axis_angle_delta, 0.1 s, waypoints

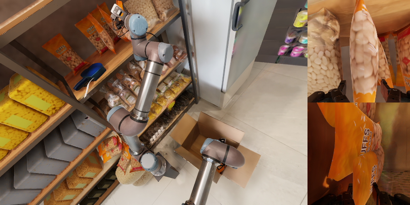R 571 -47 251, 28 -31 -91, 5 95 -31, 36. L 524 711 1531, 27 95 -15, -96 29 8, 64. Camera 158 -98 1805, 18 60 -78, 69 -64 -34

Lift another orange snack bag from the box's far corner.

right position: 0.2 1.7 -2.2; rotation: 0.99 -0.08 -0.13 9.8; gripper: 3.6
left position: -2.0 -6.5 0.0; rotation: -0.37 0.93 0.03 0.2
